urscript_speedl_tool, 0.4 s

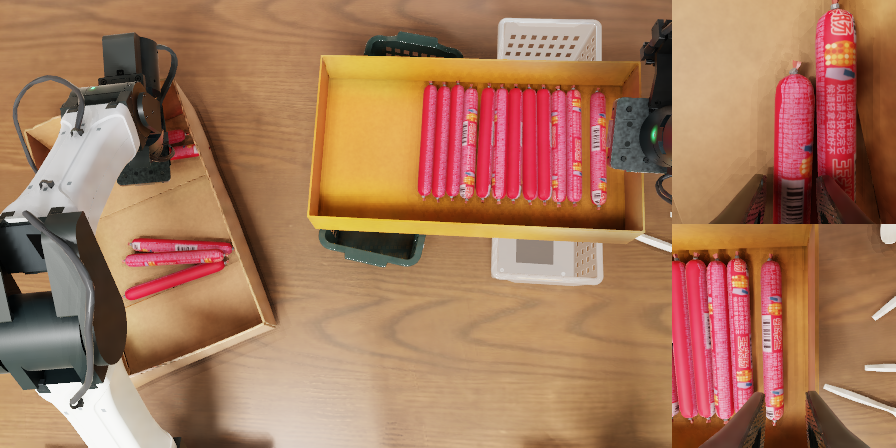R 256 676 237, 2 94 34, 100 1 -8, 21. L -346 845 290, -34 93 12, -12 -17 98, 25. Camera 875, -9 97 22, 100 9 0

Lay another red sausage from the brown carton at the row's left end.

speedl(in_tool([0.000, 0.000, 0.000, 0.00, 0.00, 0.00]), a=5) # right
rq_move(201) # right
speedl(in_tool([-0.001, -0.002, 0.000, -0.01, 0.00, 0.00]), a=5) # left
rq_move(187) # left
